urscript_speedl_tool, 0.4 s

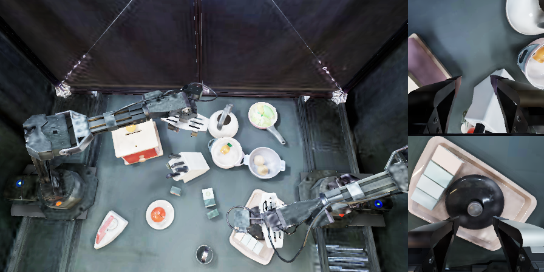R 201 853 47, -1 100 1, 0 -1 100, 47. L -65 790 339, -4 100 6, 96 6 -27, 41. Camera 922, 0 93 38, 100 0 0

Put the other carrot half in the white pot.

speedl(in_tool([0.000, 0.000, 0.000, 0.00, 0.00, 0.00]), a=5) # right
rq_move(59) # right
speedl(in_tool([-0.007, -0.110, -0.024, -0.02, -0.12, -0.20]), a=5) # left
rq_move(81) # left
